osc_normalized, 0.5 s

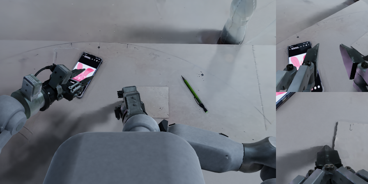R 480 43 7, 65 19 -73, 27 -96 -1, 0. L 510 157 128, 69 -56 -46, -65 -76 -5, 34. Camera -17 -13 1036, 46 1 -89, 2 -100 0

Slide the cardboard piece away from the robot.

[0.000, -0.109, 0.016, 0.000, 0.000, 0.000, 1.00, -0.003, -0.006, 0.000, -0.008, 0.001, 0.002, 0.24]
